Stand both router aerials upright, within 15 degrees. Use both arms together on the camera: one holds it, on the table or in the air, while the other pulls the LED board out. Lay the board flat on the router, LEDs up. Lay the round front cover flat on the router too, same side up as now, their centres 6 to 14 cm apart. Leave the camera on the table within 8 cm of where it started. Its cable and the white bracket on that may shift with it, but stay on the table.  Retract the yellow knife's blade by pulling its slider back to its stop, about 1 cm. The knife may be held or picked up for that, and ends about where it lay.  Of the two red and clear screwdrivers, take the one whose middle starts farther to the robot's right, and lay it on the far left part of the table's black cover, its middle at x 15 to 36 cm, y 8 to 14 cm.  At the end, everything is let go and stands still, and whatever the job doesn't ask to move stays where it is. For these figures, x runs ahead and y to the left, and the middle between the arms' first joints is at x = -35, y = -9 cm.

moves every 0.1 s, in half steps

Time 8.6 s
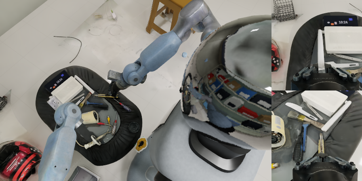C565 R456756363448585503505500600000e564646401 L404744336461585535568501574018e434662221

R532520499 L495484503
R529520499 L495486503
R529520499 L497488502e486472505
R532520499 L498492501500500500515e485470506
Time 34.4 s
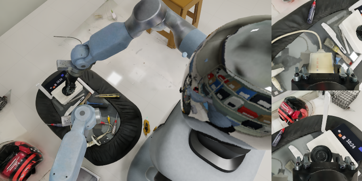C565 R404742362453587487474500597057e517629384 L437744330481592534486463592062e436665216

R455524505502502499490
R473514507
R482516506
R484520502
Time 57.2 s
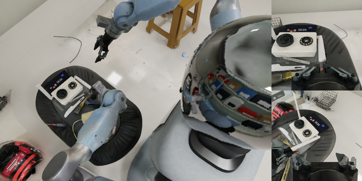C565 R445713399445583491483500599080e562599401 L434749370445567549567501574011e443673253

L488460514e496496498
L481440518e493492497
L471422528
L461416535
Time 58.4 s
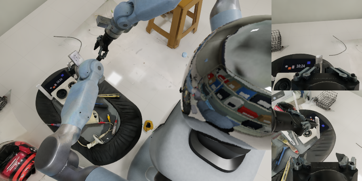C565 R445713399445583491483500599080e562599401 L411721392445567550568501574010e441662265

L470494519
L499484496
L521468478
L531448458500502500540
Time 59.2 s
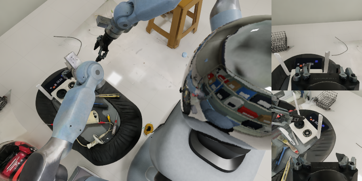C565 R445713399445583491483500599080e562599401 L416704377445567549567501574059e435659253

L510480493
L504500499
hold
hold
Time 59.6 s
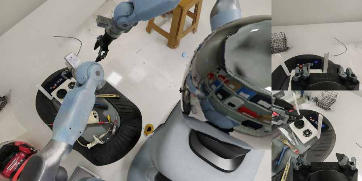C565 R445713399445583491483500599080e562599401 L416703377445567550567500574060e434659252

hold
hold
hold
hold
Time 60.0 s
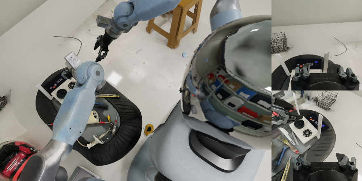C565 R445713399445583491483500599080e562599401 L416703376445567550567500574060e434659252

hold
hold
hold
hold
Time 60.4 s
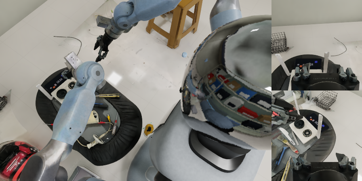C565 R445713399445583491483500599080e562599401 L416703377445567550567500574060e434659252

hold
hold
hold
hold
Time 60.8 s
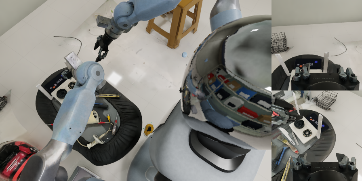C565 R445713399445583491483500599080e562599401 L416703377445567550567500574060e434659252

done
